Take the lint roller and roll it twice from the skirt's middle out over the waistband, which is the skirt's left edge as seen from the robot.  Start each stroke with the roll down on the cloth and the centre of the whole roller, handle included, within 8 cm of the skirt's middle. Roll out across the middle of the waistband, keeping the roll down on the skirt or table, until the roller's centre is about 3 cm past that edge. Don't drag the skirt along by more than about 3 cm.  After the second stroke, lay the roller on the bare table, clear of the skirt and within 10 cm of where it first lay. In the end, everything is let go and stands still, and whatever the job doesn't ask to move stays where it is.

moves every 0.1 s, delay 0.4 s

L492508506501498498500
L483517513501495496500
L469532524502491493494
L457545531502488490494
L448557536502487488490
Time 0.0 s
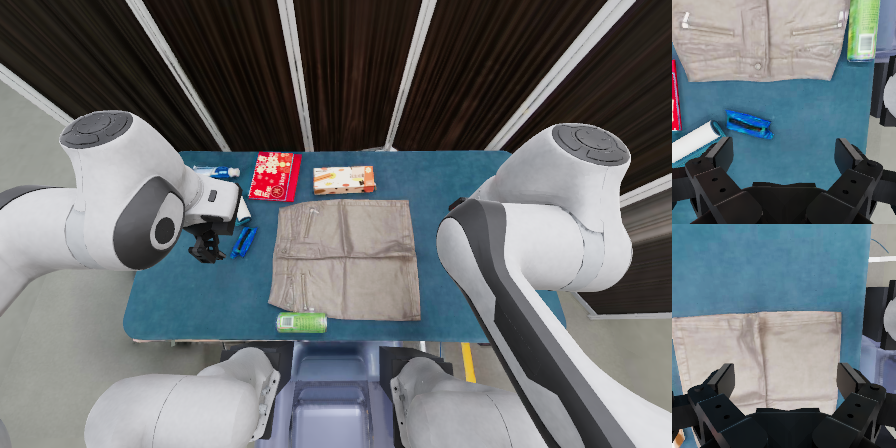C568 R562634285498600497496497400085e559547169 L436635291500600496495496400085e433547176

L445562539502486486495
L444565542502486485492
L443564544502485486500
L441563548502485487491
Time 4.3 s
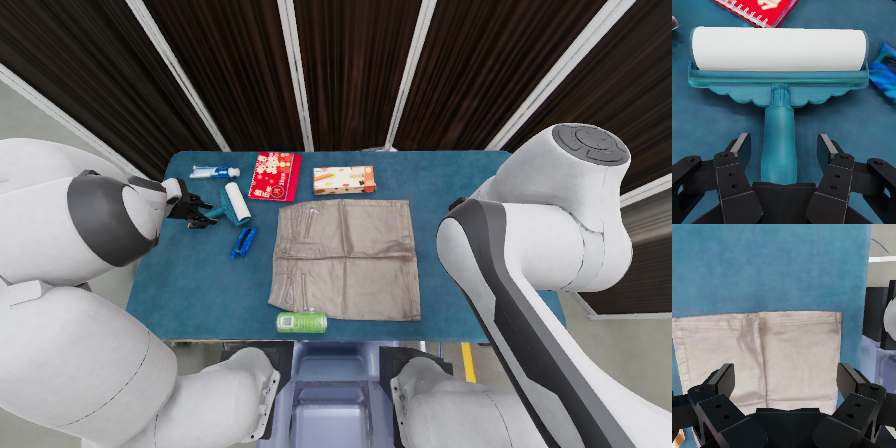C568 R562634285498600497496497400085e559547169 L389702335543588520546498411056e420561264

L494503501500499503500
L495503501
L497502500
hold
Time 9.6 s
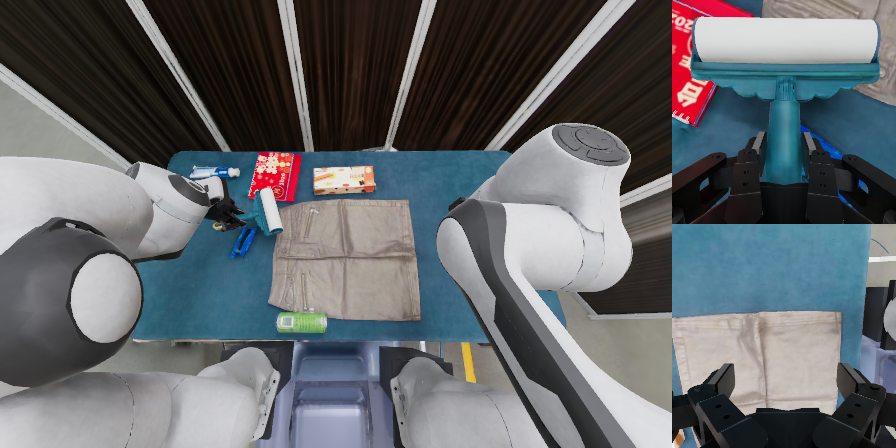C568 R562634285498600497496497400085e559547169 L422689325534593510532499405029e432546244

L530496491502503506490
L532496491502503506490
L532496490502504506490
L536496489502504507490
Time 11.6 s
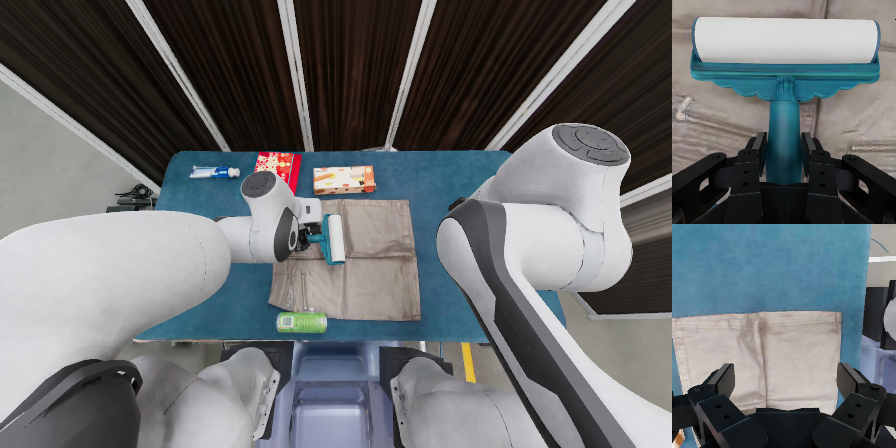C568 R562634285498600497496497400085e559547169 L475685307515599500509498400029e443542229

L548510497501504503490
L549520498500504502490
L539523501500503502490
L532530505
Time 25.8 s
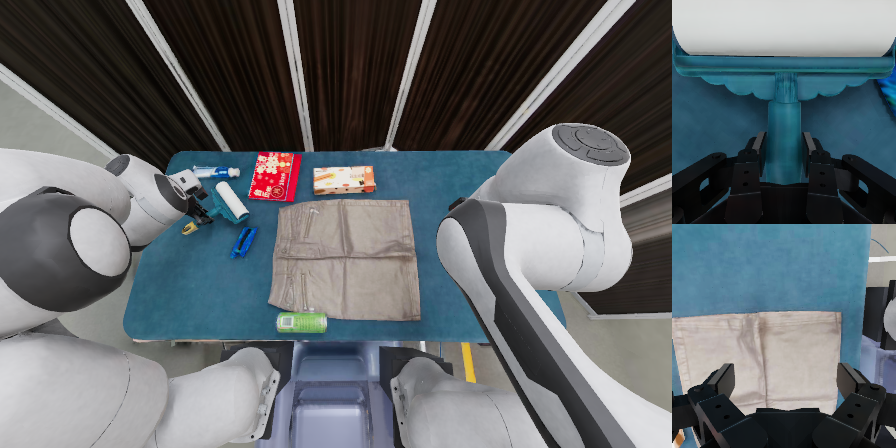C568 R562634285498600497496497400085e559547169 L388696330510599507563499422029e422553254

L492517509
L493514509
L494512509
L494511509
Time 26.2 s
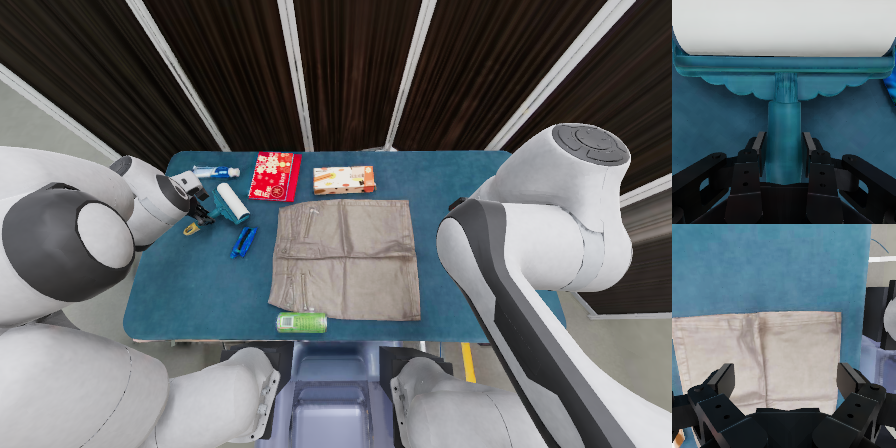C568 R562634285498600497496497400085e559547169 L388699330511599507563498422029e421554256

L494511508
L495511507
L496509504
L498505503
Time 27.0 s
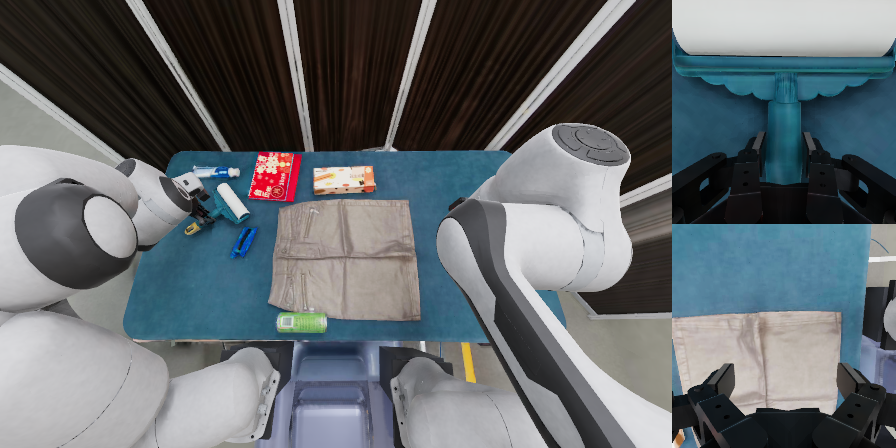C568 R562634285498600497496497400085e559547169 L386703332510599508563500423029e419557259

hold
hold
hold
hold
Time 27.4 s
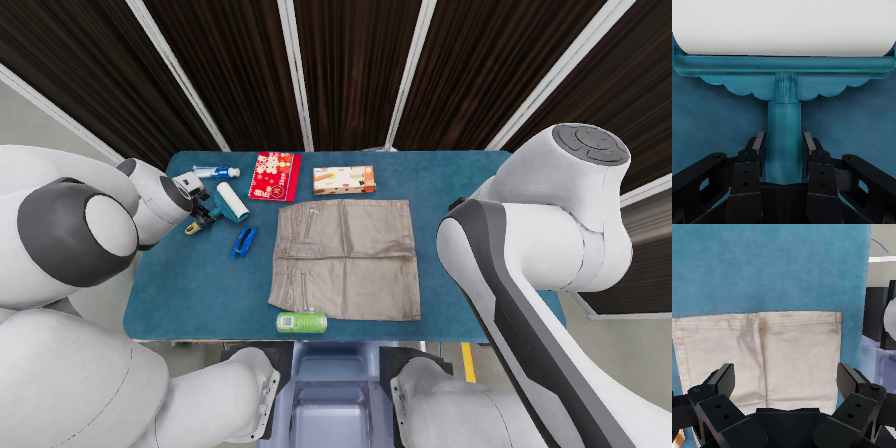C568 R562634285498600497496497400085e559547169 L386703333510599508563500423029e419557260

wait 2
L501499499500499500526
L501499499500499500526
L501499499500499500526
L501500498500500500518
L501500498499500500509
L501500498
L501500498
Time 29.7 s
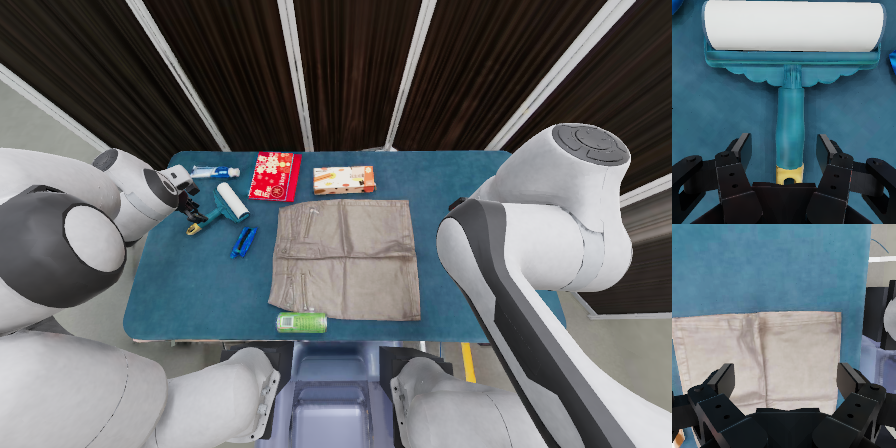C568 R562634285498600497496497400085e559547169 L382691332509599508564500423055e421552252

L504500493
L503503495
L501501497
hold
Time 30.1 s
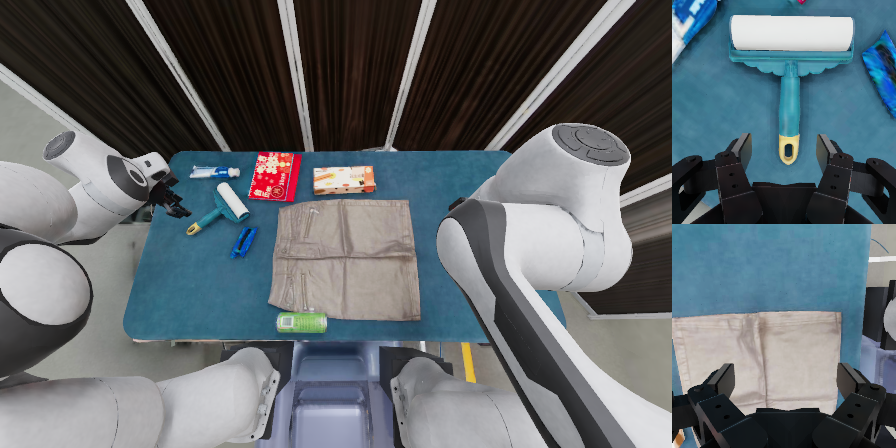C568 R562634285498600497496497400085e559547169 L379675330509599509564501423055e423546241

hold
hold
hold
L499498501
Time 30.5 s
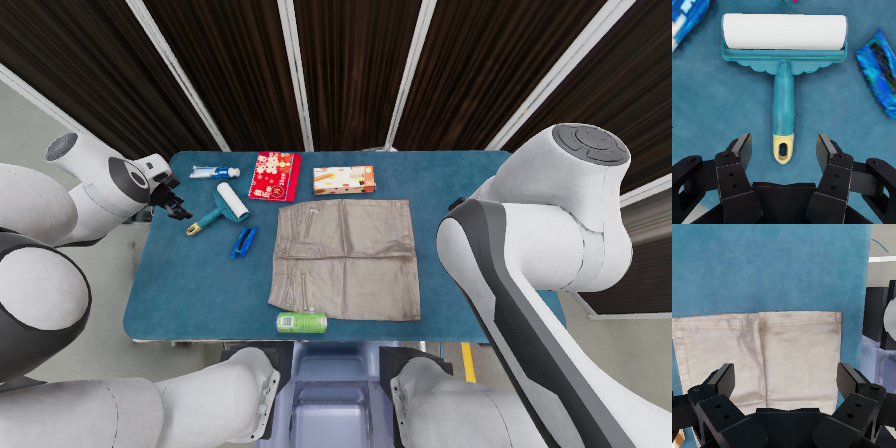C568 R562634285498600497496497400085e559547169 L380676328510599508564500423055e423546240

L499498501
L499498501
L499498501
hold
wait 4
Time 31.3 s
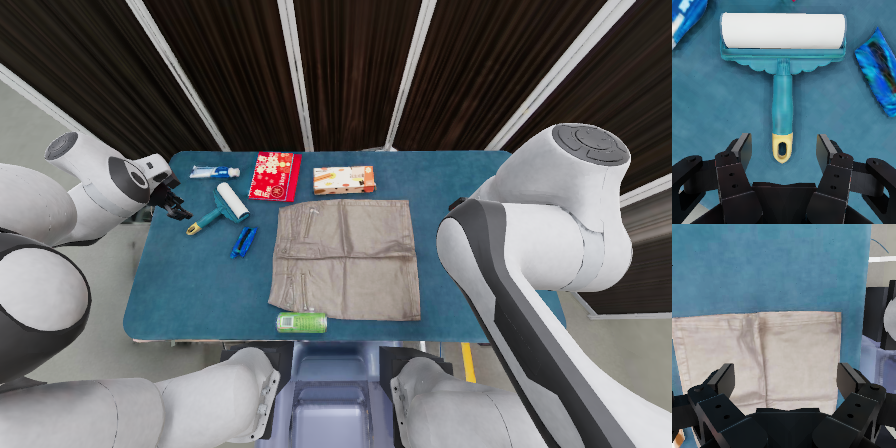C568 R562634285498600497496497400085e559547169 L380675328510599507563500423055e423546240

hold
hold
hold
hold
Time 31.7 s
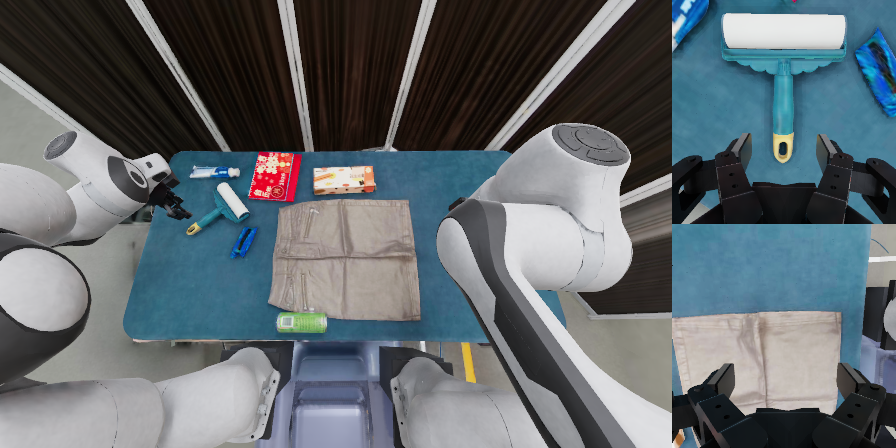C568 R562634285498600497496497400085e559547169 L380675328510599508563500423055e423546240

hold
hold
hold
hold
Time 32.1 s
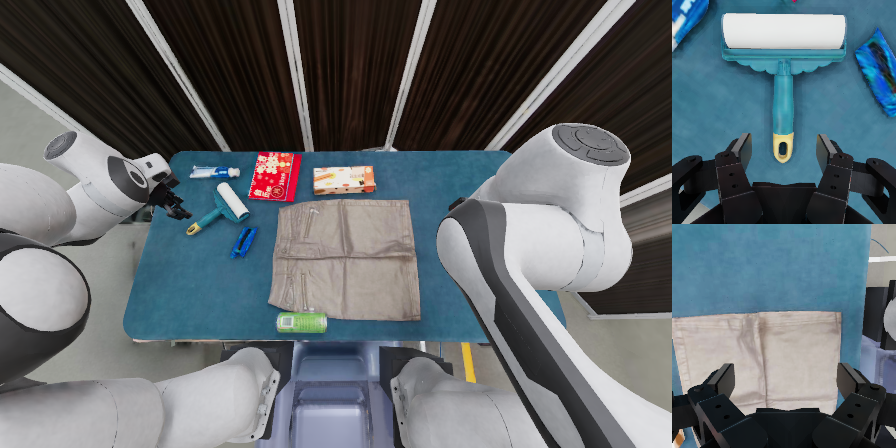C568 R562634285498600497496497400085e559547169 L380675328510599508563500423055e423546240

hold
hold
hold
hold
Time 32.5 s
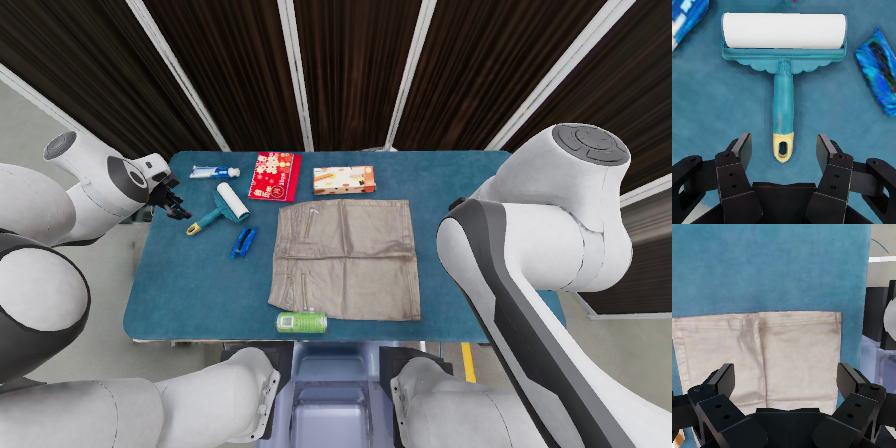C568 R562634285498600497496497400085e559547169 L380675328510599508563500423055e423546240

done
